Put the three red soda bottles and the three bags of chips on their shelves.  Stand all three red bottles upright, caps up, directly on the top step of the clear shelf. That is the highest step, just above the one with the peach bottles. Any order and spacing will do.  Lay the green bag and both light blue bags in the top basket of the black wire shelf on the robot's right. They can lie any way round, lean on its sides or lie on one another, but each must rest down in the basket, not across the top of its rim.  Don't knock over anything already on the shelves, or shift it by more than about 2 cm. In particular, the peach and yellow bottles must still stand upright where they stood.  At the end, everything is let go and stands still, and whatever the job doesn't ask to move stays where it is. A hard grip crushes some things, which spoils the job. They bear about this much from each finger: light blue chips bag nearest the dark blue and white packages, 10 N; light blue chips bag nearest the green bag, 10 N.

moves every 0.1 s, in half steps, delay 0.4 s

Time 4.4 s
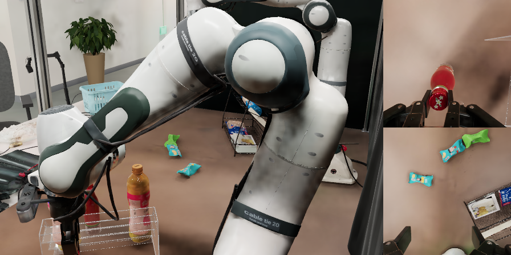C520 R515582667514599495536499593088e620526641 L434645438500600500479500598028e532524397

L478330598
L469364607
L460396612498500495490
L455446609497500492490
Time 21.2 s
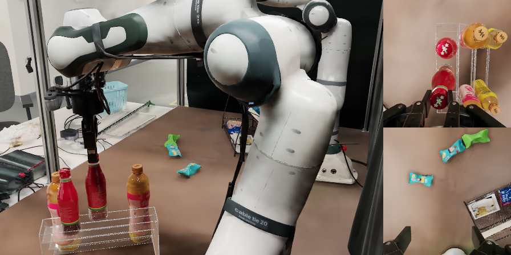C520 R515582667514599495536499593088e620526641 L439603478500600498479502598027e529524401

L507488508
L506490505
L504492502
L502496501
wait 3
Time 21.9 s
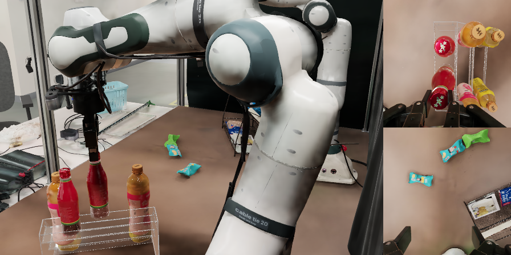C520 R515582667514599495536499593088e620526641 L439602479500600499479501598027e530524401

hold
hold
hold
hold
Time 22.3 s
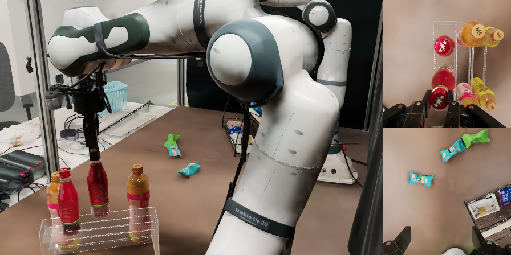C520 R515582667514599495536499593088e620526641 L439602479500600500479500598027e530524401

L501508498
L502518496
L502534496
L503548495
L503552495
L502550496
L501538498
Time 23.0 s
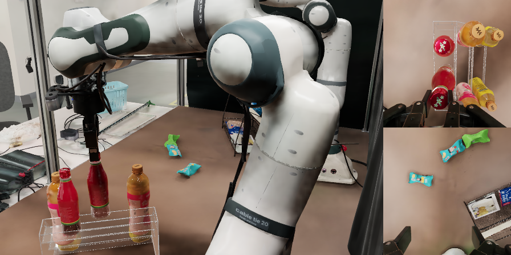C520 R515582667514599495536499593088e620526641 L439603479500600500479500598027e530524401

L500528500
L499516502
L498508504
L498504504
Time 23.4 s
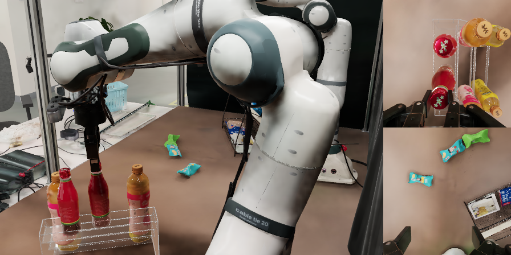C520 R515582667514599495536499593088e620526641 L440610478500600500479500598027e530524401

L498504504
L498504504
L498504504
L498504504
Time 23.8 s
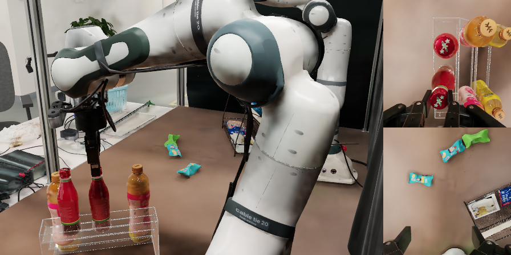C520 R515582667514599495536499593088e620526641 L440612478500600500479500598027e530524401

L498504504
L498504504
L498504504
L498502504
L498502504
L498502504
L498502504498500499540
L498502504498500499540
L498484504498500499540
L498468504498500499540
L511442505498500499539
L526420506498500499526
L564416510496500498513
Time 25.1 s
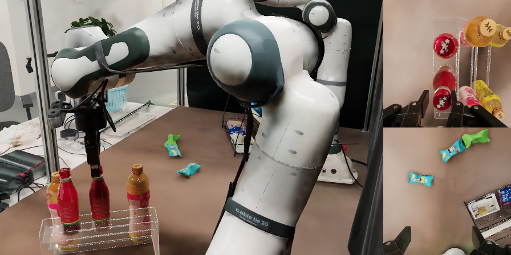C520 R515582667514599495536499593088e620526641 L440612478500600500479500598043e530524401

L597418512
L637444517
L663470518
L681506518
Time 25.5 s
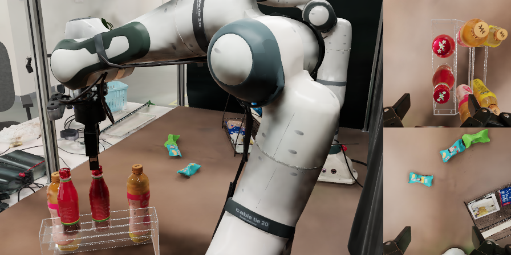C520 R515582667514599495536499593088e620526641 L440606479500600501480499598087e531524400

L690536514497494501500
L691560507497494501500
L684570507498494504500
L674576508500494504500
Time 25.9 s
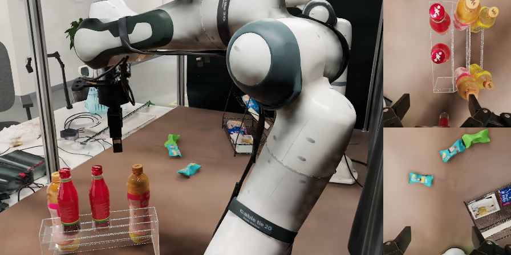C520 R515582667514599495536499593088e620526641 L454598484501600501482499598087e538525397

L669580510499494506500
L664582512499492506500
L661584513500492504500
L652594513500494504500
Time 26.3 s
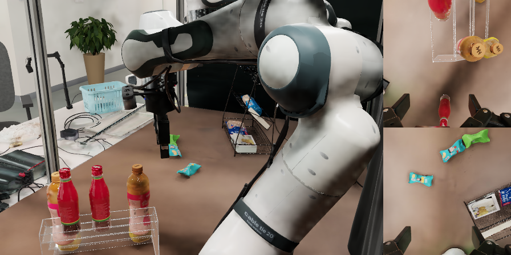C520 R515582667514599495536499593088e620526641 L485606490503600500482501598087e550527390

L646600512500494504500
L619602508500494504500
L598602506500494504500
L564592505
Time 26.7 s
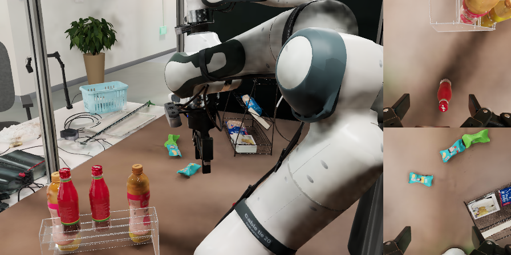C520 R515582667514599495536499593088e620526641 L508618493502600499482501598087e556530386

L543586503
L525568504
L516554504498496495500
L513534504498496495500
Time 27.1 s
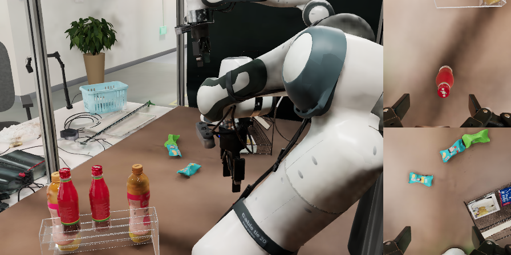C520 R515582667514599495536499593088e620526641 L529634496499600500481500598087e559531385

L512520504
L513510502
L511504501
L511502501
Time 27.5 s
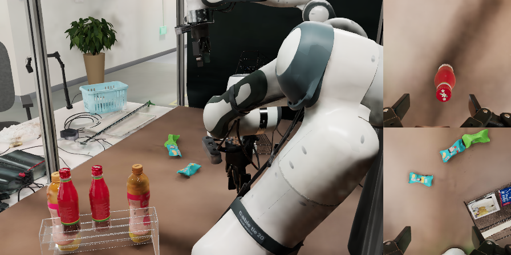C520 R515582667514599495536499593088e620526641 L532644496499600500481499598087e557530388

L511502501
L511502501
L511502501
L508502502
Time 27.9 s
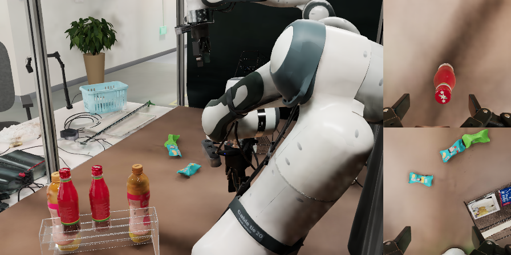C520 R515582667514599495536499593088e620526641 L532646496500600500481500598087e556529389

L506500501
L504500502
hold
hold
hold
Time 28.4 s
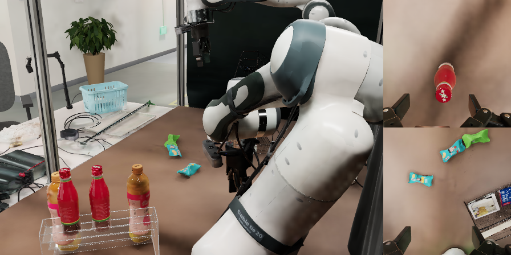C520 R515582667514599495536499593088e620526641 L533646496500600500479500598087e556529389

hold
hold
hold
hold
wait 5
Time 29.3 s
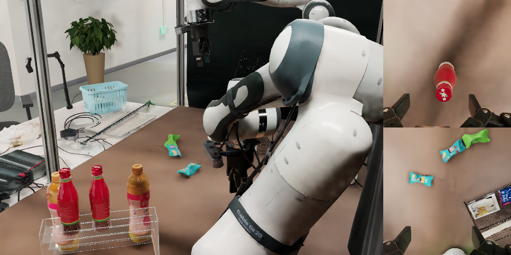C520 R515582667514599495536499593088e620526641 L533646496500600500479500598087e555529389

hold
hold
L496516504499500502460
L490532511499500502460
L490538511499500502460
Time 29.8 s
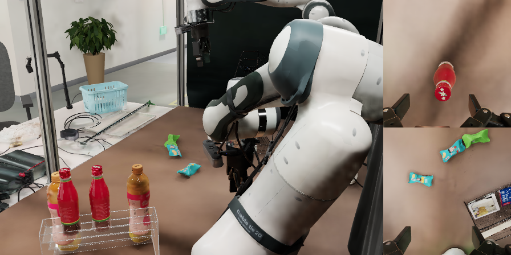C520 R515582667514599495536499593088e620526641 L534646496501600500479500598087e555529390

L488542505499500502460
L487532500498500504460
L485518495497502505460
L485508495499502506471
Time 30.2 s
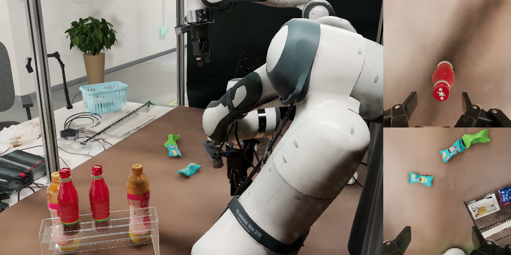C520 R515582667514599495536499593088e620526641 L534646497501600500479500598070e555529390

L484508492498502508473
L484506492498502508473
L485506490498502508473
L484490492498502508490
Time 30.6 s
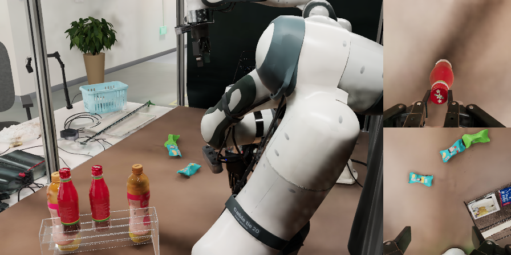C520 R515582667514599495536499593088e620526641 L534650498503600501479500598027e551527394

L485474490498502508490
L472434488498502508490
L458396481498502508490
L427358472498502508490
L401338460500504509490
L380336449502504510490
L370344442502504510490
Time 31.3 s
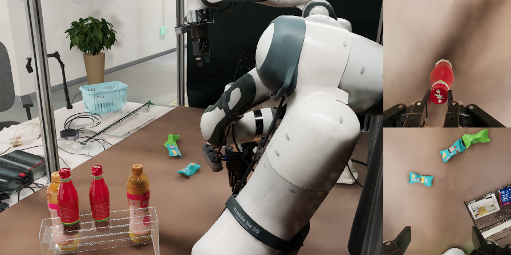C520 R515582667514599495536499593088e620526641 L534648499504600500478501598027e552528393

L363358439500504509490
L360366440498504508490
L357374442498506508490
L353378445496506507490
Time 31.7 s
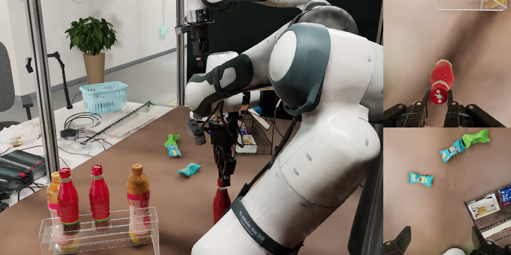C520 R515582667514599495536499593088e620526641 L521627496504600500477501597027e555529386

L348392447496506507490
L343402451496504504490
L346430464495504502490
L350452474493506501490
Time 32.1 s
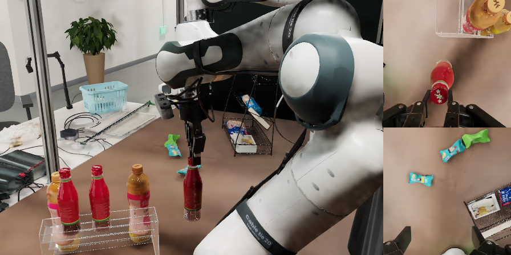C520 R515582667514599495536499593088e620526641 L503610490503600501477499597027e556530383

L368486491492506498490
L387508502492506498490
L418528513494506499490
L437538518495508502490
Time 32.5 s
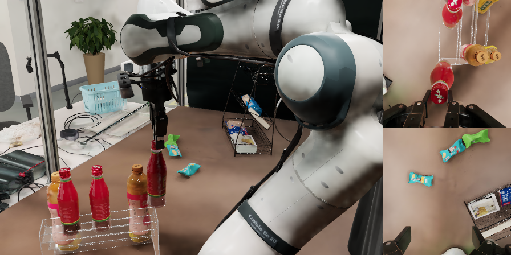C520 R515582667514599495536499593088e620526641 L477595482500600503477497597027e552529386

L462534513496508504490
L478524505497508505490
L487506498499508506490
L495494493498508508490
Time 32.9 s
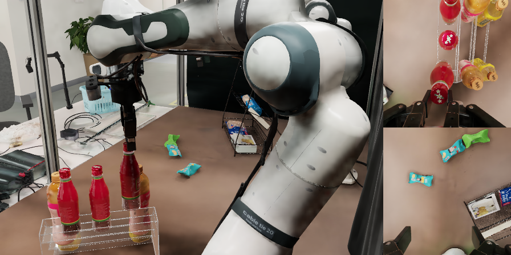C520 R515582667514599495536499593088e620526641 L461598482502600501476499597027e543525394

L496490491498506508490
L496490489498506508490
L496490489498506508490
L496490489498506508490
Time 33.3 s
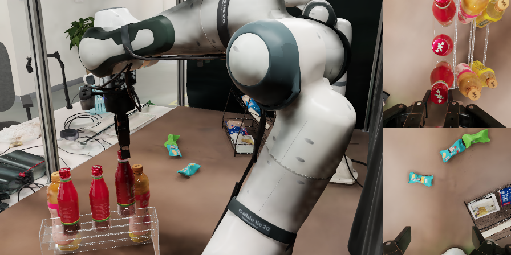C520 R515582667514599495536499593088e620526641 L458603485504600501476500597027e538525397

L496490489498506508490
L496490489498506508490
L498490490499506506490
L500490491499504506490
L502492492
L502494492
L502496492
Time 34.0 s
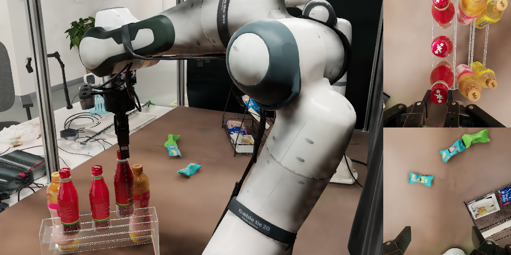C520 R515582667514599495536499593088e620526641 L458603485502600500478501597027e538525397

L502498492
L502498492
L503498495
hold
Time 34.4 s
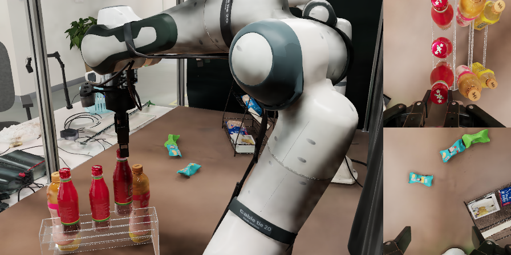C520 R515582667514599495536499593088e620526641 L457602484501600500479500598027e539525397

hold
hold
hold
hold
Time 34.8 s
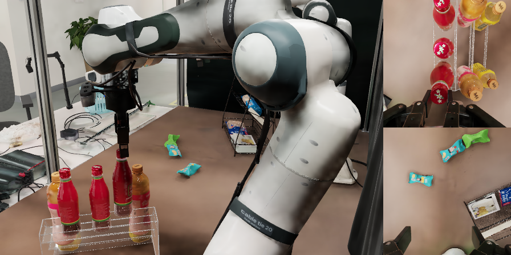C520 R515582667514599495536499593088e620526641 L458602483500600500479500598027e540525396

hold
L497512501
L497522501
L497538501
L500550500
L501552503
L501550503
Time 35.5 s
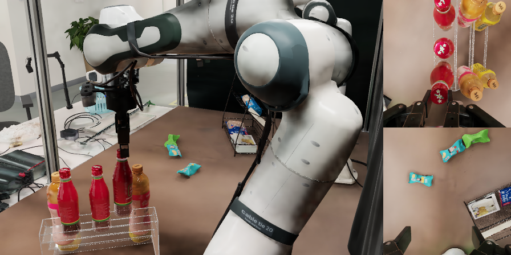C520 R515582667514599495536499593088e620526641 L458602483499600500479500598026e541525396

L500538504
L499530506
L498518508
L498510508
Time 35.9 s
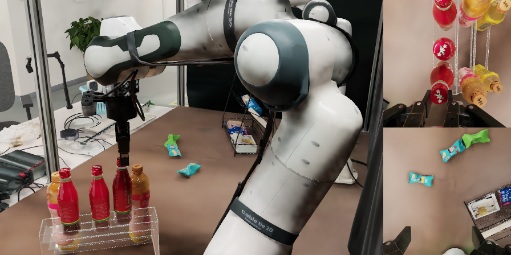C520 R515582667514599495536499593088e620526641 L457607483499600500479500598026e541525396

L498506508
L498506508
L498506508
L498506508
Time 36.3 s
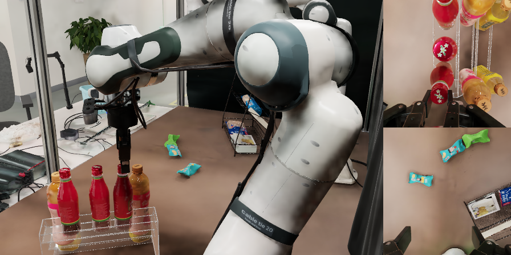C520 R515582667514599495536499593088e620526641 L458612482499600500479500598026e541525396

L498506508
L498506508
L498506508
L498506508
L498504508
L499504506
L502504505
L503504504
L503504504
L503504504
L503504504
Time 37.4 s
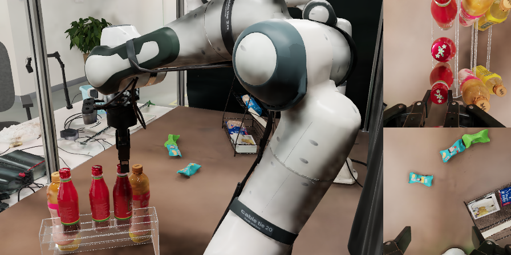C520 R515582667514599495536499593088e620526641 L457612483499600500479500598026e540525396

L503504504
L503504504
L504504502
L504504502
L504504500
L504504500
L504504500
L504504500499500497540
L504504500499500497540
L504490500499500497540
L504474500501500498540
L497440501501500498539
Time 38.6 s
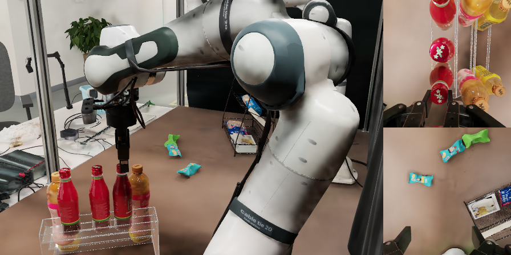C520 R515582667514599495536499593088e620526641 L457612483499600500479500598026e539525397

L491412500502500501527
L469398505500498500514
L445398506
L432412506
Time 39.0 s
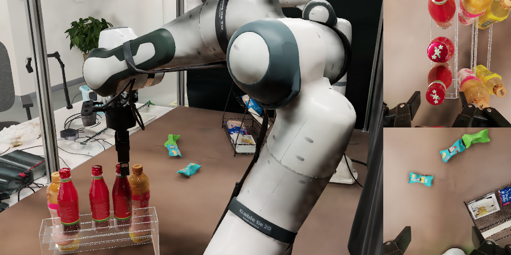C520 R515582667514599495536499593088e620526641 L457613484500600499480501598067e538525398

L424428509
L435446506
L446456505
L468466497
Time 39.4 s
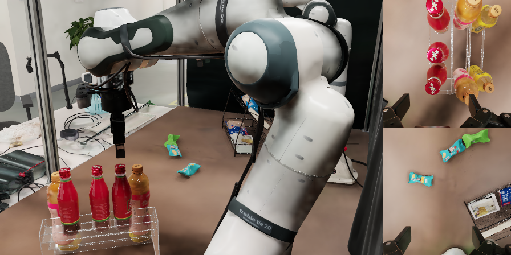C520 R515582667514599495536499593088e620526641 L454603486500600501479499598087e537525398

L484470492
L495472487
L500472482
L503472481
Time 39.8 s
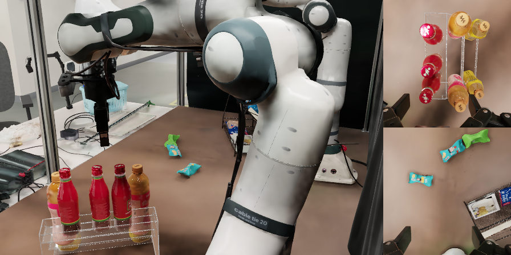C520 R515582667514599495536499593088e620526641 L444596489501600501478499598087e529524403

L503474481
L502476483
L503482486
L505490489
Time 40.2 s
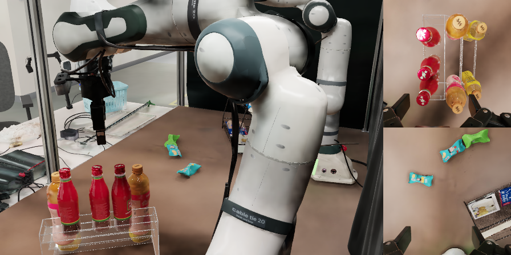C520 R515582667514599495536499593088e620526641 L442595490502600501478500598087e527524404

L507496490
L506498492
L506498492
L506498492
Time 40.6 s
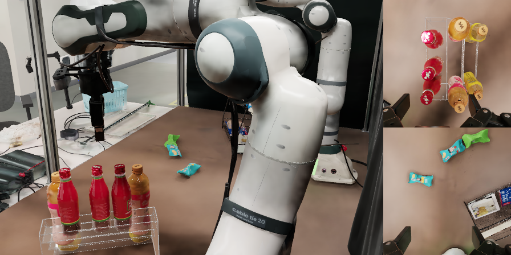C520 R515582667514599495536499593088e620526641 L442593488501600499479501598087e527524404

L506498492
L506498492
L506498492
L506498492
L505500494
L504502496
L503504499
L502504501
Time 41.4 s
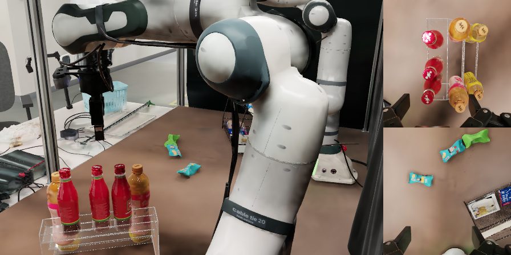C520 R515582667514599495536499593088e620526641 L442592488501600499479501598087e527524404

L501506503
L501504503
L501504503
L498502504
